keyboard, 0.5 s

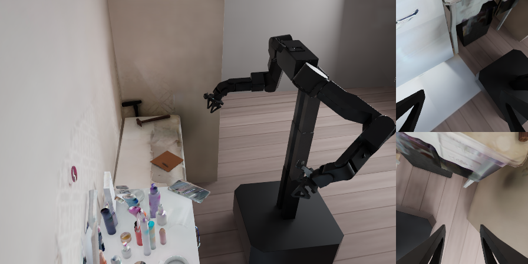R 82 1179 1987, -46 89 -7, -42 -15 90, 45. L 429 1052 1113, -60 74 30, 44 -1 90, 99. Base. Camera 1292, 0 56 83, 100 0 0

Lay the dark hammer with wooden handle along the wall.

R> x1 L> x1 B 25 -5 -0.1
